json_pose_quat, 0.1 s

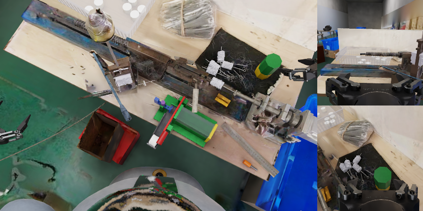R 513 -420 217, 50 38 -78, 49 -86 -11, 81. L 304 457 229, 90 -36 -24, -37 -93 0, 103. Camera 116 -6 1044, 27 2 -96, 7 -100 0
{"right": {"position": [0.513, -0.420, 0.217], "rotation": [0.132, -0.917, -0.224, -0.303], "gripper": 0.081}, "left": {"position": [0.304, 0.457, 0.229], "rotation": [0.115, 0.772, -0.149, 0.607], "gripper": 0.103}}

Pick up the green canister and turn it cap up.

{"right": {"position": [0.527, -0.428, 0.189], "rotation": [0.129, -0.903, -0.209, -0.353], "gripper": 0.082}}
